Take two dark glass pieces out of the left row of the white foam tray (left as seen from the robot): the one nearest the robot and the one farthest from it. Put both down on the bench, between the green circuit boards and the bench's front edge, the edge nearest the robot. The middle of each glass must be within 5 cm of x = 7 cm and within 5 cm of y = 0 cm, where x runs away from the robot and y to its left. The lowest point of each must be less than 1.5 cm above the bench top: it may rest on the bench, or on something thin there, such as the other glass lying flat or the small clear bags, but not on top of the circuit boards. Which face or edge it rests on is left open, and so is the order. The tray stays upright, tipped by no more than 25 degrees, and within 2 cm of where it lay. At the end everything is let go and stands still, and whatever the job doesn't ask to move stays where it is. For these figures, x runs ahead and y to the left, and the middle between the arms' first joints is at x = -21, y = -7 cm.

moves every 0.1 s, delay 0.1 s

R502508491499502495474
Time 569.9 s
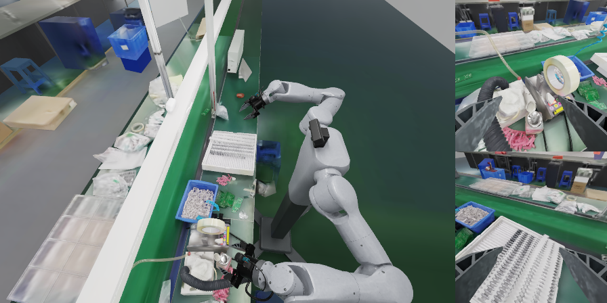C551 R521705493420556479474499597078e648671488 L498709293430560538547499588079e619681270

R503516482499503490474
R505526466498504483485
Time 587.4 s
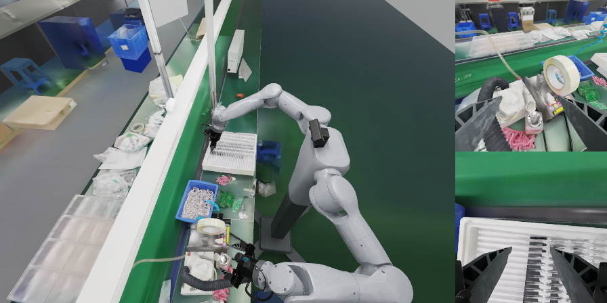C551 R474752462475596485508517598053e563666489 L498709293430560538547499588079e619681270

R496500499
R497498499
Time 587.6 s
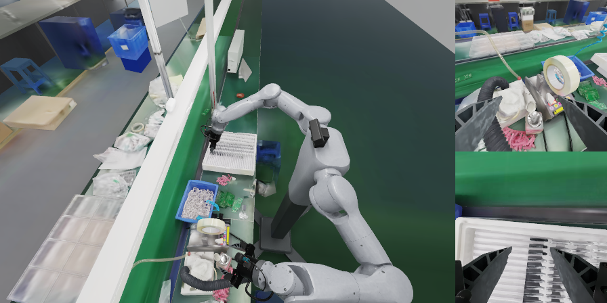C551 R473753462475596486507517598053e562666488 L498709293430560538547499588079e619681270

R498498499
R498498499
R498498499
R498498499
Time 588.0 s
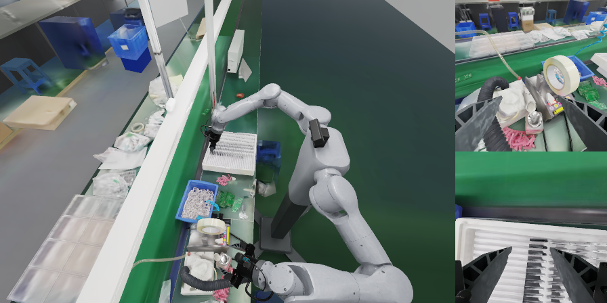C551 R473753462475596486507517598053e562666488 L498709293430560538547499588079e619681270

hold
hold
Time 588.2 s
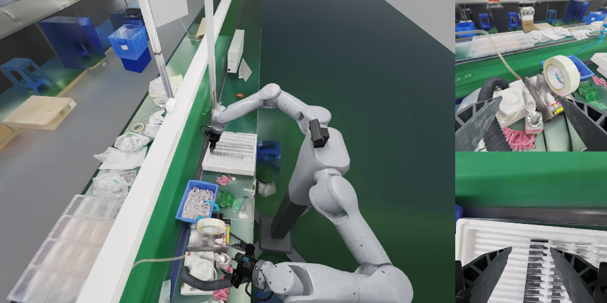C551 R473753462474596486507517598053e562666488 L498709293430560538547499588079e619681270

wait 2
R500504502
R500508504
R501511503
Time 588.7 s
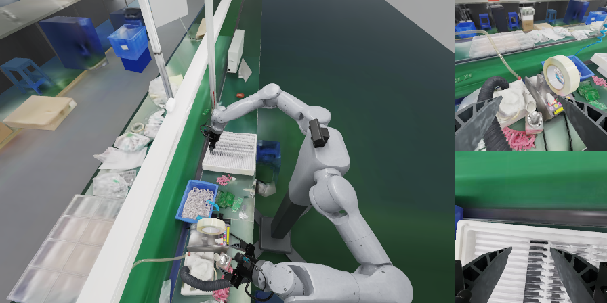C551 R472753463474595485507517598053e562666488 L498709293430560538547499588079e619681270

R500512500
R499512498
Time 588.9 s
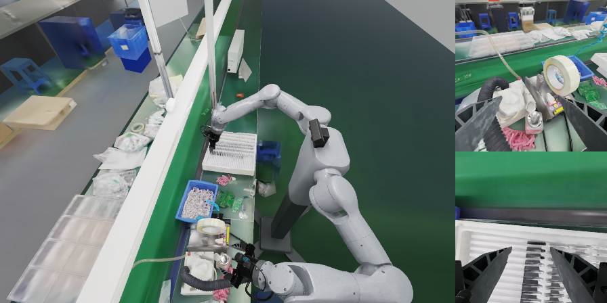C551 R472755463474595486507517598053e561667487 L498709293430560538547499588079e619681270

R500512498e494496495
R500510498e494495496
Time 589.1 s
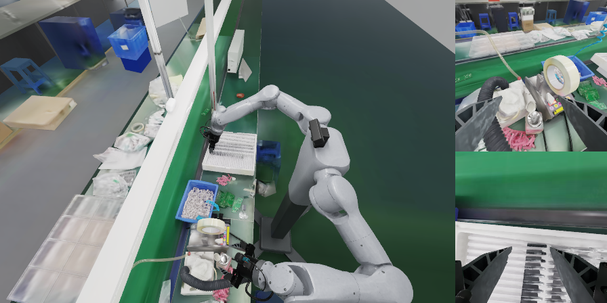C551 R472757463474595485507517598053e560667486 L498709293430560538547499588079e619681270

R498506500
R498504500
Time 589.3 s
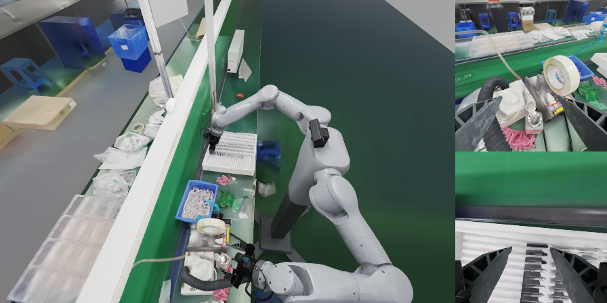C551 R471759462474596485507517598053e559666486 L498709293430560538547499588079e619681270

R500506499
R501505499
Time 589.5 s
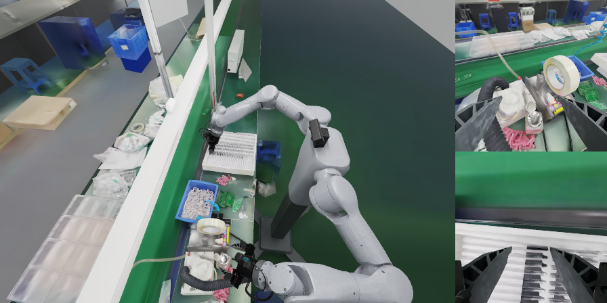C551 R471759462474595485507517598053e558666485 L498709293430560538547499588079e619681270

R502503500
R502502500
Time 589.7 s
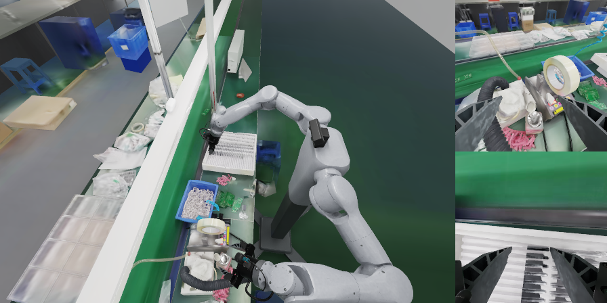C551 R471760462474595486507517598053e558667485 L498709293430560538547499588079e619681270

R502502501
R501502501
hold
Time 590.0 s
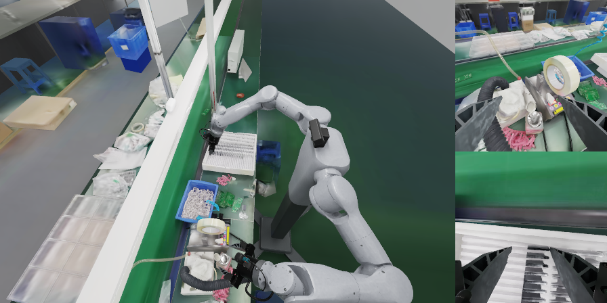C551 R471760462474596485507517598053e558667485 L498709293430560538547499588079e619681270

hold
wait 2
R500500501500500501463
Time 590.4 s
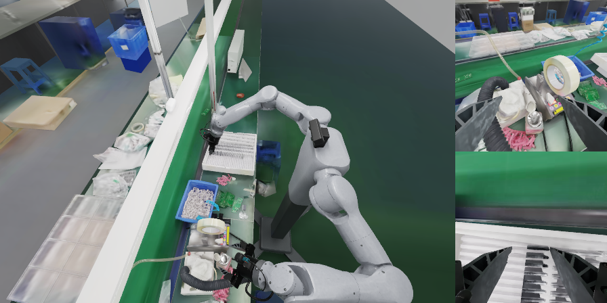C551 R471760462474596485507517598053e558667485 L498709293430560538547499588079e619681270

R500500500500500501463
R501500499499500500475
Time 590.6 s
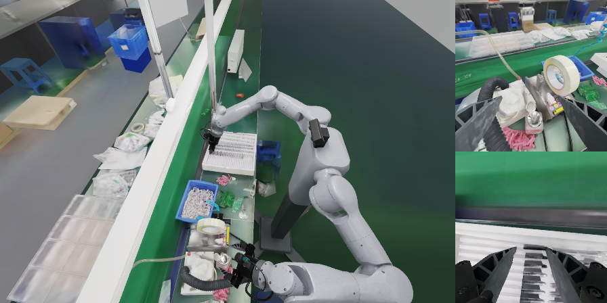C551 R471760462474595486507517598031e559667485 L498709293430560538547499588079e619681270

R500500499500500500485
R500500500500500500485
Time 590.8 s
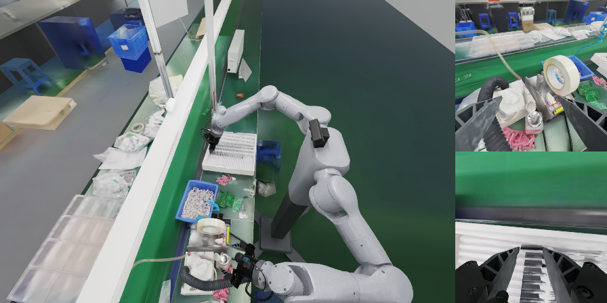C551 R471760462474595485507517598031e559667485 L498709293430560538547499588079e619681270

R500500500500500500485
hold
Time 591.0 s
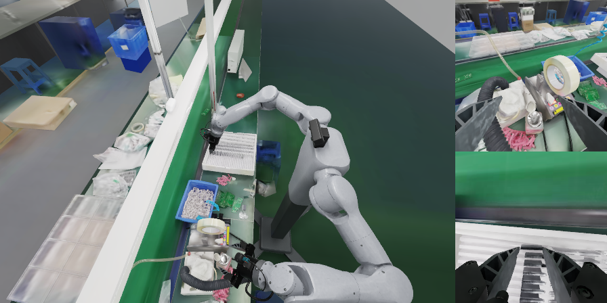C551 R471760462474595485507517598031e559667485 L498709293430560538547499588079e619681270

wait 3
R500498500
R500497500
R500494501
R500490502
R499484504
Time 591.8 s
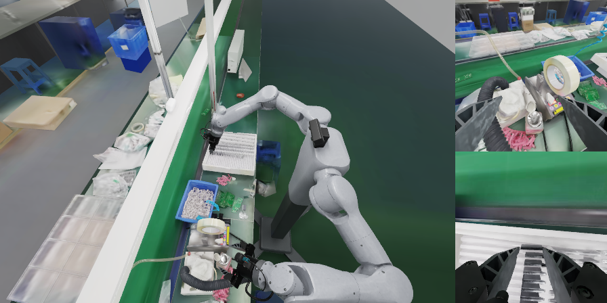C551 R471759462474595485507517598031e559666485 L498709293430560538547499588079e619681270

R499480504e502484502
R500469503e505478504
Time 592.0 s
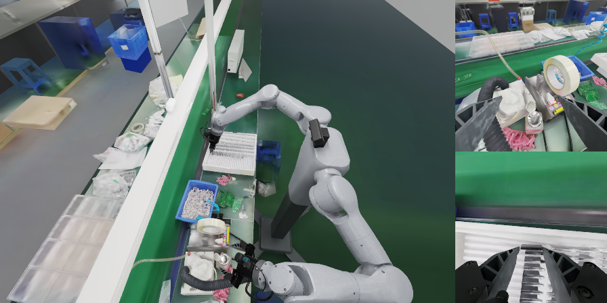C551 R472757463475596485507517598031e559665486 L498709293430560538547499588079e619681270

R502461502502500501490
R512465485
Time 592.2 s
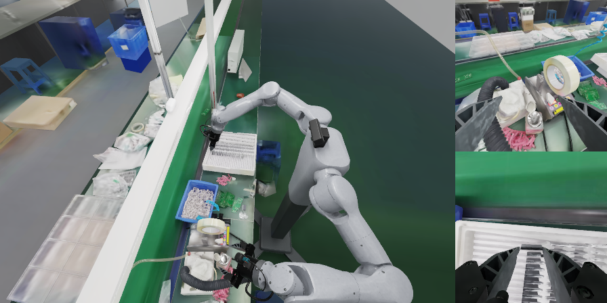C551 R473751463475596485507517598031e561661487 L498709293430560538547499588079e619681270

R523475468502501501490
R530486457502500500490
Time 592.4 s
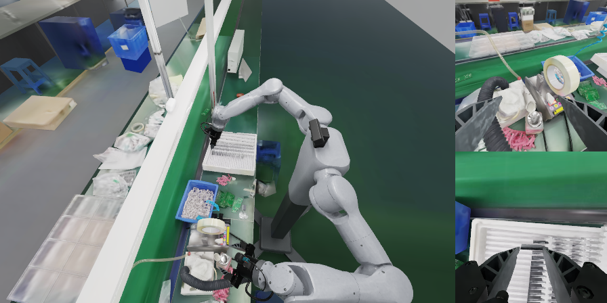C551 R476745459474596487508515598031e563657489 L498709293430560538547499588079e619681270

R531491456502500501490
R531495455502500500490
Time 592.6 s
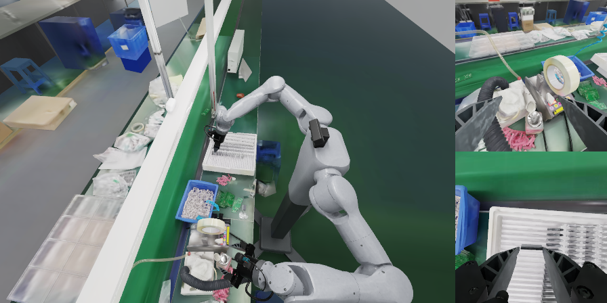C551 R482743450474596489509514599031e565655490 L498709293430560538547499588079e619681270

R532496454502499500490e497489497
R531495453503499500490
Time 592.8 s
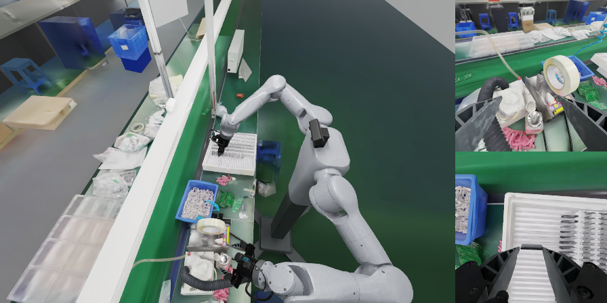C551 R488742441474596490510513599031e565654490 L498709293430560538547499588079e619681270

R532495452503499500490
R531496452
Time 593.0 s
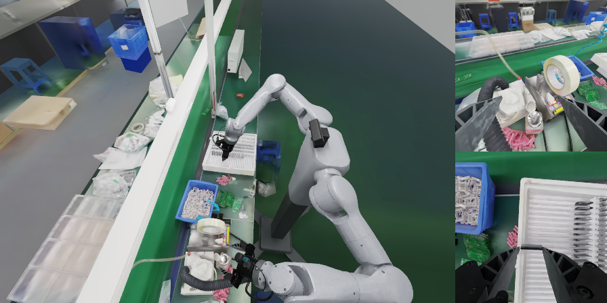C551 R494742432474596492511511599031e564652489 L498709293430560538547499588079e619681270

R532498452502498500490
R532502453503499500490
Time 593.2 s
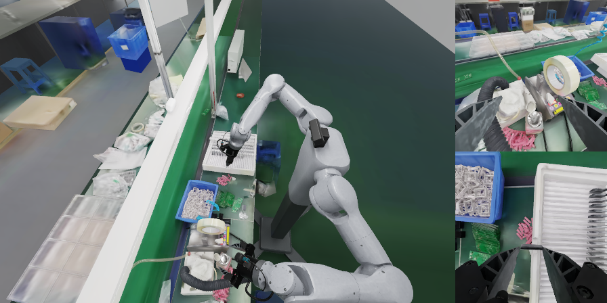C551 R501741423474596493511510599031e561651486 L498709293430560538547499588079e619681270

R533508452
R534514452502498499490e472514474
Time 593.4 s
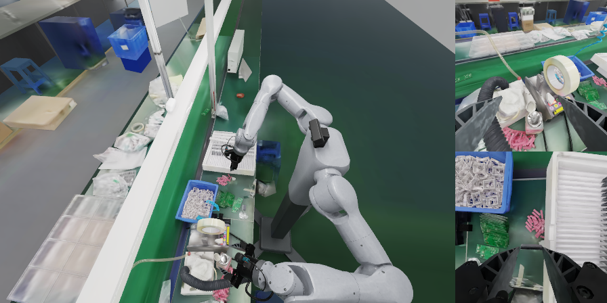C551 R506742414474596495512508599031e557651482 L498709293430560538547499588079e619681270

R534518454503498499490e471520470
R535520453
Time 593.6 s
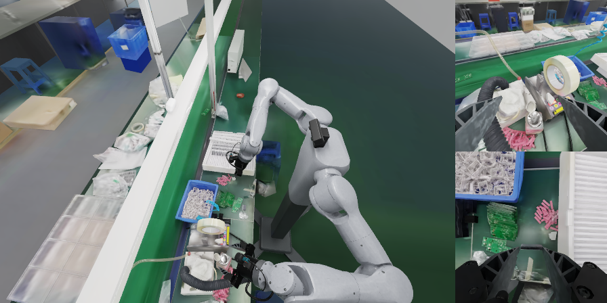C551 R512745406474596497512506599031e552653477 L498709293430560538547499588079e619681270

R536520453502499498490
R535521454503499499490
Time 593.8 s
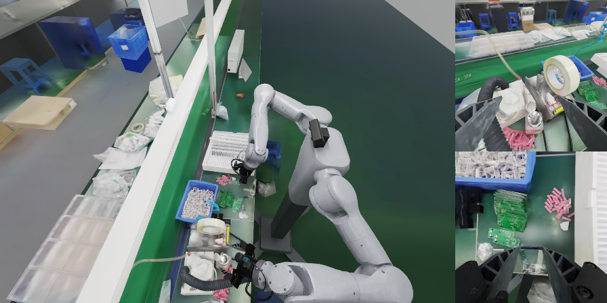C551 R520749395474597499513504599031e544658468 L498709293430560538547499588079e619681270

R534522454502498499490
R529532462502498499490e483531456
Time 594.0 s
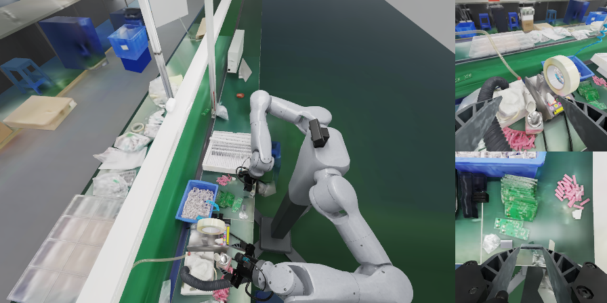C551 R525753388474597500513503599031e541661461 L498709293430560538547499588079e619681270

R523542471e488535460
R516545484502500498490
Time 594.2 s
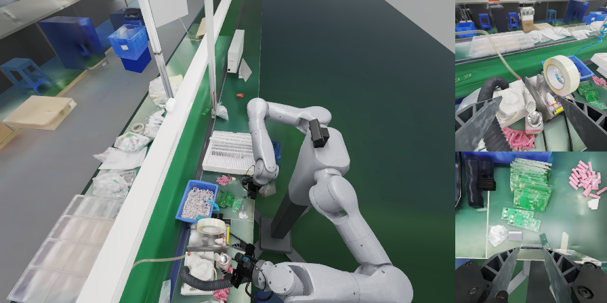C551 R530761380474597501512502599031e537668452 L498709293430560538547499588079e619681270

R508541494
R502531499
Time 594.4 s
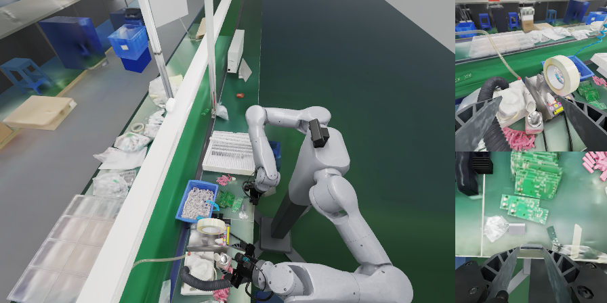C551 R532768379475597502512501599031e537672448 L498709293430560538547499588079e619681270

R502523500
R501514499
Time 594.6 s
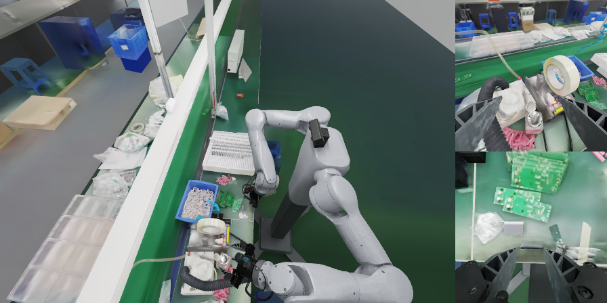C551 R532773379475597502512501599031e537675447 L498709293430560538547499588079e619681270

R501509500
R500504500
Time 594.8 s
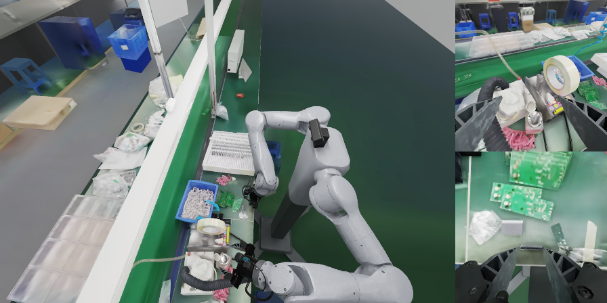C551 R532776379476597502512501599031e537677446 L498709293430560538547499588079e619681270

hold
hold
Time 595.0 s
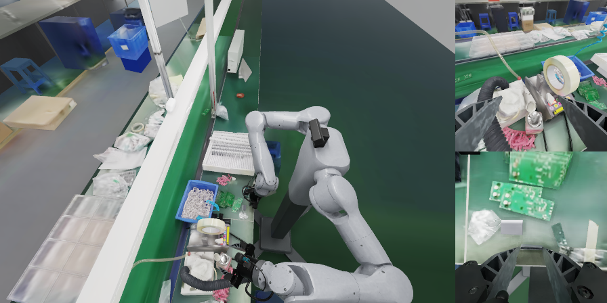C551 R532776379476597502512501599031e537677446 L498709293430560538547499588079e619681270

hold
R500501500501500500514
R500501500501500500511
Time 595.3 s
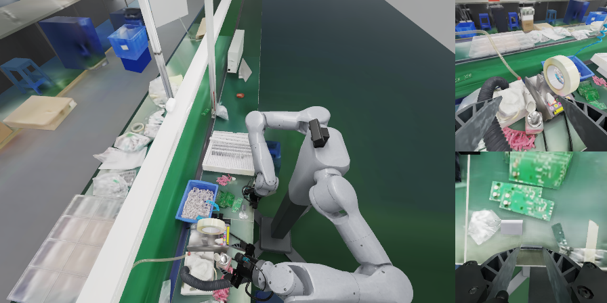C551 R532776379475597502512501599032e537677446 L498709293430560538547499588079e619681270

R500501500500500500508
hold
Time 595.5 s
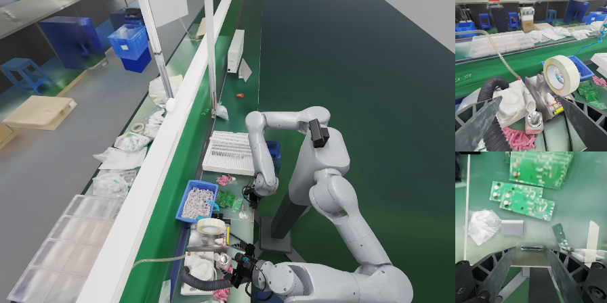C551 R532776379475597503512500599042e537677445 L498709293430560538547499588079e619681270

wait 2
R501493501
R501486501
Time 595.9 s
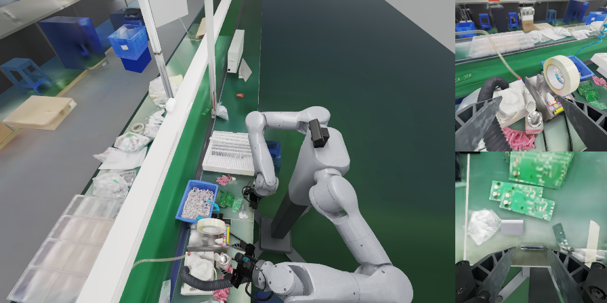C551 R533776379476597503512500599042e537677446 L498709293430560538547499588079e619681270

R500473499
R500465499
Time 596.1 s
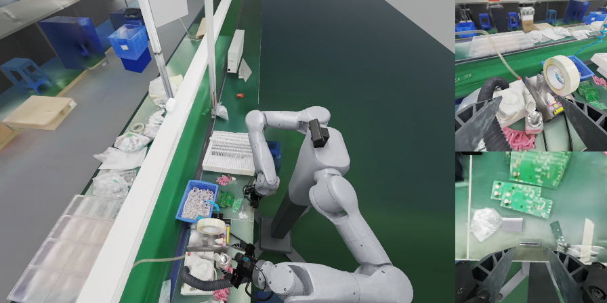C551 R534772379476597503512500599042e537674447 L498709293430560538547499588079e619681270

R500462499
R500462499
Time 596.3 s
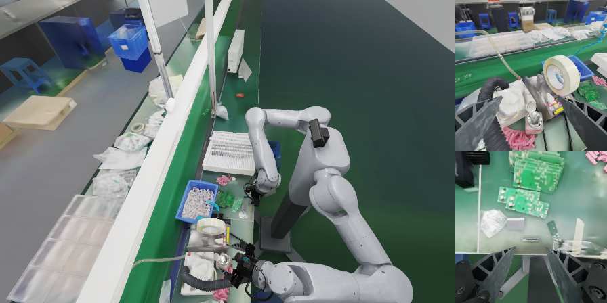C551 R534766379476597503512500599042e536672447 L498709293430560538547499588079e619681270

R499470499
R498477499
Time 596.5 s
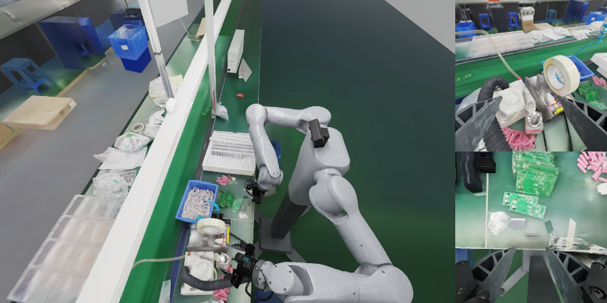C551 R535760379476597503512500599042e536668449 L498709293430560538547499588079e619681270

R498488500
R498494499
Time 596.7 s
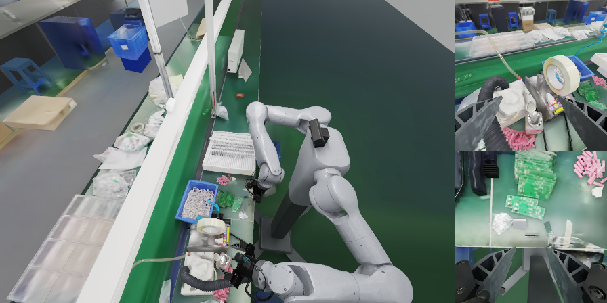C551 R535756379476597503512500599042e536666449 L498709293430560538547499588079e619681270

R499498500
hold
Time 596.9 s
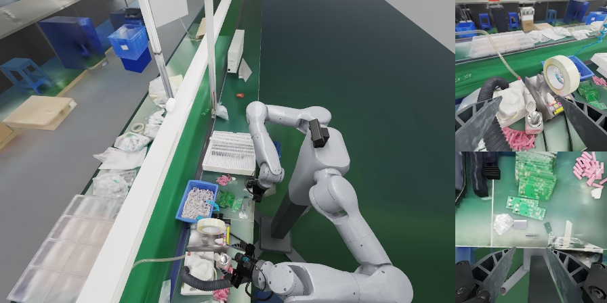C551 R535756379476597502512500599042e536666449 L498709293430560538547499588079e619681270

hold
hold
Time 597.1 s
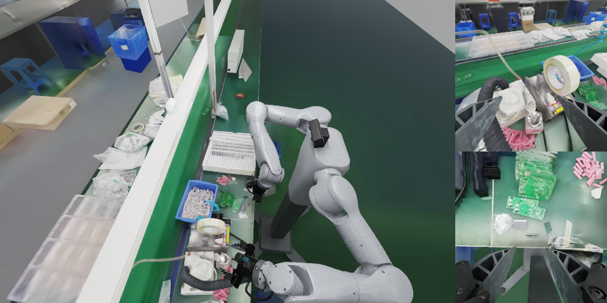C551 R535755379476597502512500599042e536666449 L498709293430560538547499588079e619681270

hold
hold
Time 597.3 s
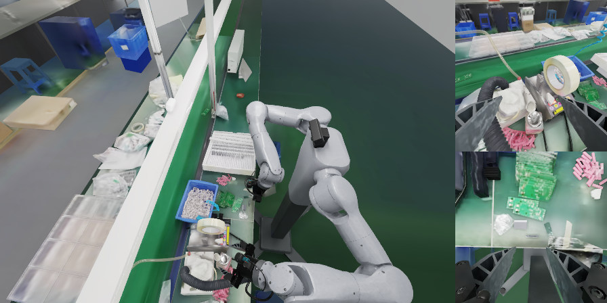C551 R535755379476597502512501599042e536666449 L498709293430560538547499588079e619681270

hold
hold
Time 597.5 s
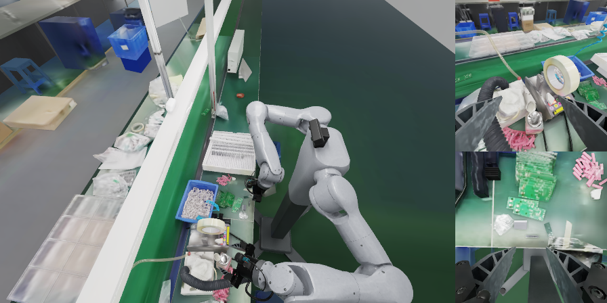C551 R535755379475597502512501599042e536666449 L498709293430560538547499588079e619681270

hold
hold
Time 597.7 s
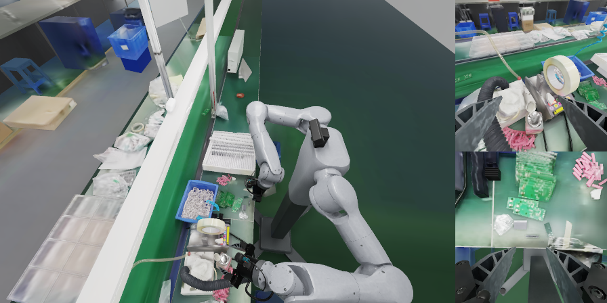C551 R535755379475597502512501599042e536666449 L498709293430560538547499588079e619681270

hold
hold
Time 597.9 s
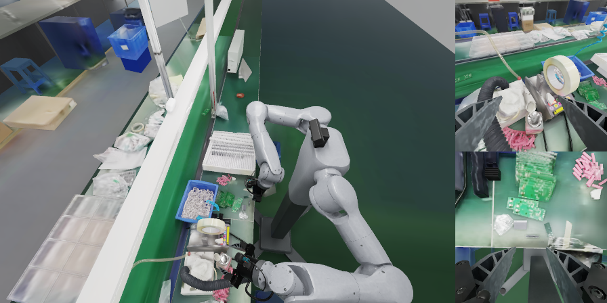C551 R535755379475597502512501599042e536666449 L498709293430560538547499588079e619681270

done
